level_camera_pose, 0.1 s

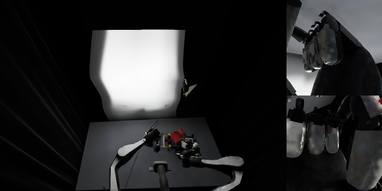R 304 1041 506, -33 26 91, -89 -40 -21, 0, tips 32 86 71, 32 61 75, 25 75 10, 40 75 -2, 55 74 -17. L 104 1119 567, 56 50 67, -70 71 6, 16, tips 35 -94 68, 35 -50 70, 16 -73 11, 31 -72 -3, 44 -72 -18. Camera 1193, -1 71 71, 100 2 0
R576760376467526591411460479000t500500500i500500500m500500500r500500500l500500500 L526780392556550567430571506016t500500500i500500500m500500500r500500500l500500500

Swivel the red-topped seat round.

R575760378467526591411460479000 L526780392556550566430571506000
